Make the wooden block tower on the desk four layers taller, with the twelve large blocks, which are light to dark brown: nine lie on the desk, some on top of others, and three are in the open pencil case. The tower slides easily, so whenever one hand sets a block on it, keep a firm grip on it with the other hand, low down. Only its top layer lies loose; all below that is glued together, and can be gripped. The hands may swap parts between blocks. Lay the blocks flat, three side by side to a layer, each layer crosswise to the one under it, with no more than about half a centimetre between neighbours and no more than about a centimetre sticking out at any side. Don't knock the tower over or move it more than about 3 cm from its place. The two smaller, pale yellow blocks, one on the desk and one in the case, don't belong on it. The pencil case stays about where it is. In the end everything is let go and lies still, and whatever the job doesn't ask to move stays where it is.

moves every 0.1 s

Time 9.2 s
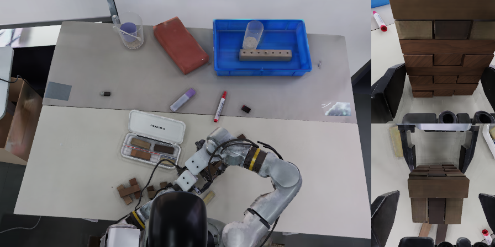C568 R515743311492599492438501578080e557690289 L515762311575522562563500423071e444748254

R529484515494527511500e518494481
R534492517494532513500e518497480
R535500518495535512500
R533504520497536511500
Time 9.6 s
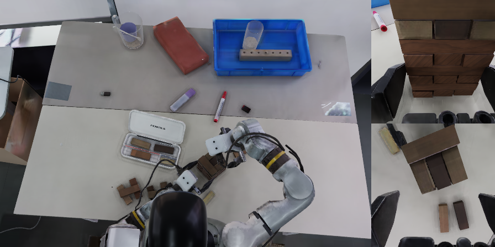C568 R528739318474596493475501597080e564689282 L515762311575522562563500423071e444748254

R530509520498538509500
R529511521499539508500
R526513520500539507500
R525514521501540505500
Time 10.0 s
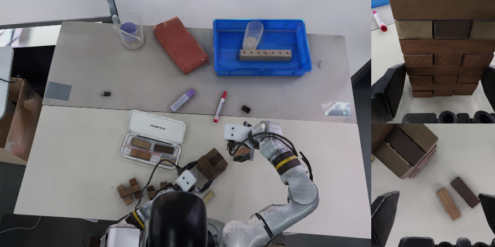C568 R538744324466594506521501598080e567691279 L515762311575522562563500423071e444748254

R522516521501540503500
R520517521501540502500
R516521519500539501500
R513524518500538501500
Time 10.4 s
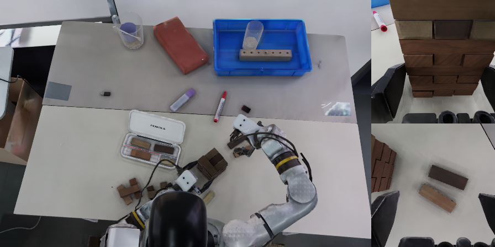C568 R544751332471593523563500578080e566694280 L515762311575522562563500423071e444748254

R506526513499531500500
R502527509499525500500
R500516505500515500500e498515504
R502506503500508500500e500510501
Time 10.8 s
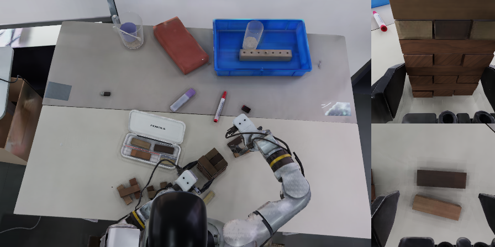C568 R544759334478593528581502559080e565699282 L515762311575522562563500423071e444748254

R502499503
R502498503
R503500501
R503500501
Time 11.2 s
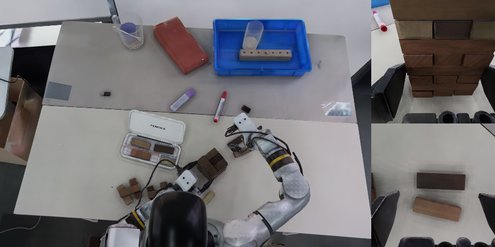C568 R543759334478593529582502557080e565700283 L515762311575522562563500423071e444748254

R503500501
R502500500
hold
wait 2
R502508503
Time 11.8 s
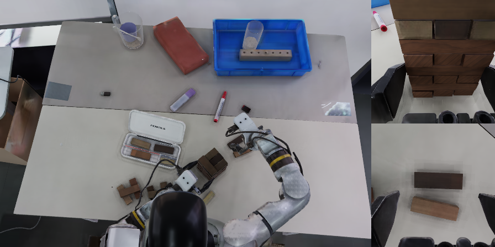C568 R544759335479593529582501557080e565701283 L515762311575522562563500423071e444748254

R503516507500501500500
R502522509
R500525509
R498521507
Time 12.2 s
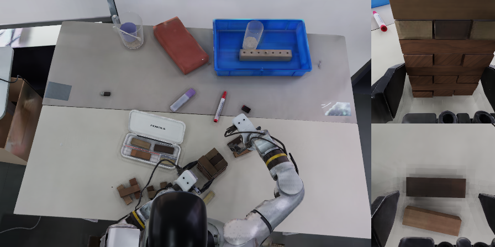C568 R544766337479593529583501556080e563704285 L515762311575522562563500423071e444748254

R497516506
R498509504
R499506502
R500503501
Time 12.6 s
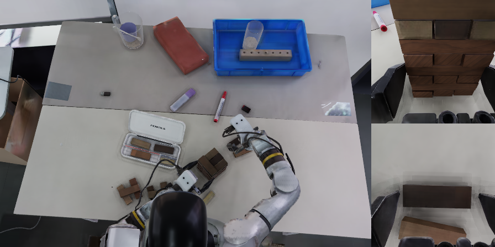C568 R543770338479593529583501556080e561707286 L515762311575522562563500423071e444748254

R499503500
R499502500500500500476
R499501500500500500476
R498501500500500500487
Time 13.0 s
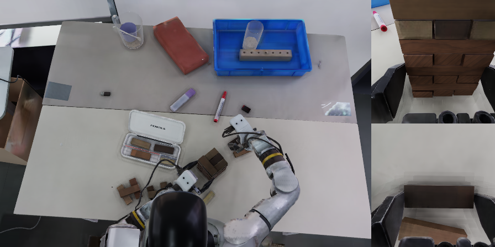C568 R543770338479593529583501556067e561707286 L515762311575522562563500423071e444748254

R498501500500500500491
R497494498501500500491
R496488497500500500491
R493473494499490500490
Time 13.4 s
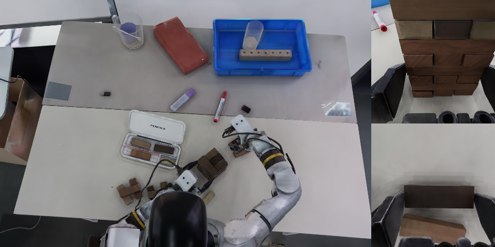C568 R543768338479593529583500556067e562705286 L515762311575522562563500423071e444748254

R491460496499480500490
R490459491499471498490
R489467485498467497490
R487471483498464497490
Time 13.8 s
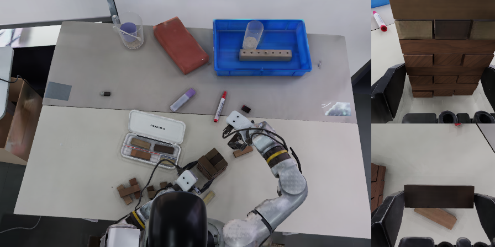C568 R539754335472594521560500580067e563697285 L515762311575522562563500423071e444748254

R485472484499463497490
R485475485499463497490
R485477484499463498490
R484481483500462498490
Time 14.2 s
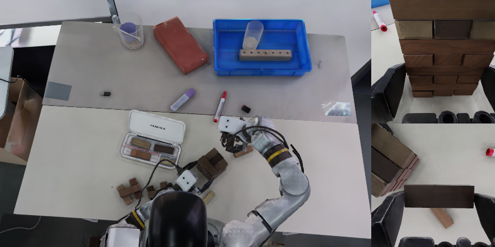C568 R533745329467594505519501598067e563693284 L515762311575522562563500423071e444748254

R484483483500462499490
R483487482501462499490
R482490481501462500490
R481494480500462500490
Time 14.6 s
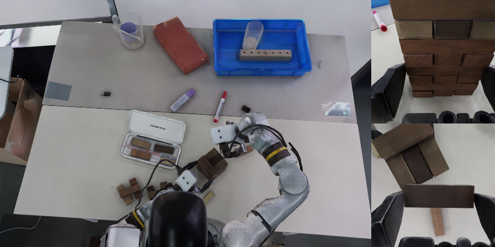C568 R528742323469594490474502597067e562693285 L515762311575522562563500423071e444748254

R480497479500462501490
R482501481500466501490
R485505483500470502490
R490504489499482501490
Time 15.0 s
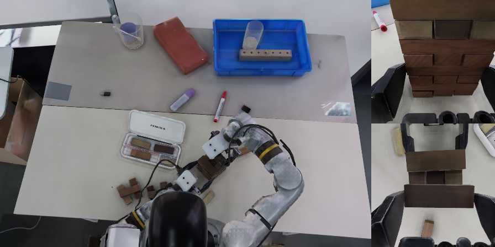C568 R521743316473594477439502579067e560694288 L515762311575522562563500423071e444748254

R496501496500492501490
hold
hold
hold
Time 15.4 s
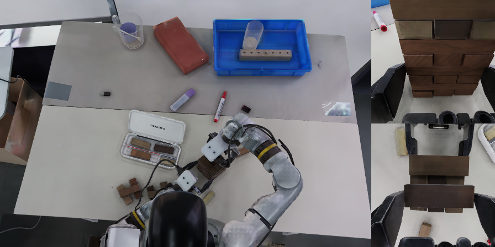C568 R521743316474594476436501577067e559695288 L515762311575522562563500423071e444748254

hold
hold
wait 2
R499503498
R498507497
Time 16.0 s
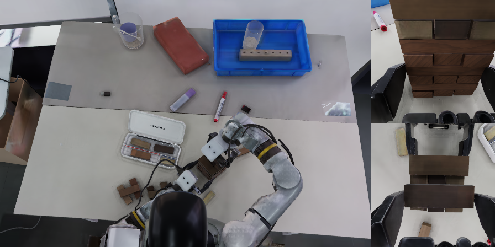C568 R521743315474594476436501577067e559695288 L515762311575522562563500423071e444748254

R497509497
R497511497
R497510497
R497508497e498495501
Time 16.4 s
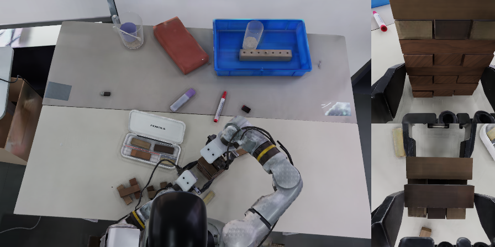C568 R520746315474594477436501577067e559696288 L515762311575522562563500423071e444748254

R498505497e498493501
R498503497
R498502497
R498500499
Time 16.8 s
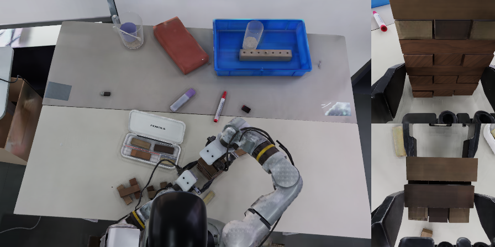C568 R520748314475594477436502577067e559694289 L515762311575522562563500423071e444748254

R498500499
R498499499
R498499499500500500515
R499499500500500500515
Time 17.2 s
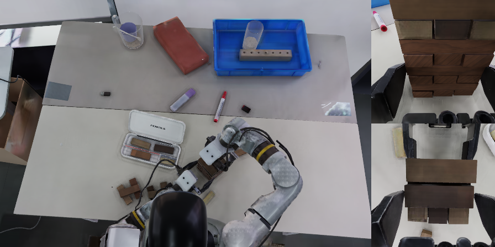C568 R520748314474594477436501577075e559694289 L515762311575522562563500423071e444748254

R500500500500500500510
hold
R501492501e498491500
R503485502500501500500e498488499
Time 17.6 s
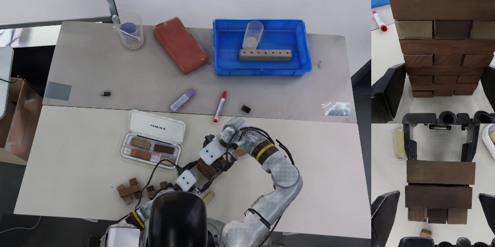C568 R519746314474594477435501576080e559693288 L515762311575522562563500423071e444748254

R512486502499513501500
R521493500497526502500
R526499500497534502500
R527502501497537502500
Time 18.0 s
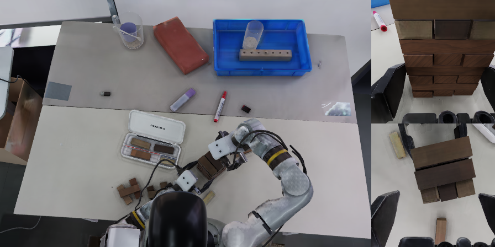C568 R527743315466593485461501592080e564689282 L515762311575522562563500423071e444748254

R528506503498538501500
R528510503498539501500
R527513504498539500500
R526514506498539500500
